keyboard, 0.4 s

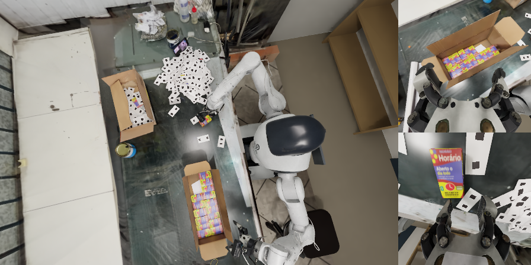R 72 1329 378, -14 99 -9, -58 -1 81, 62. L 165 1041 -377, -78 58 23, 29 0 96, 120. Camera 1388, 0 99 17, 100 0 0

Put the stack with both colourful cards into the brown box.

R> d5 f25 w12
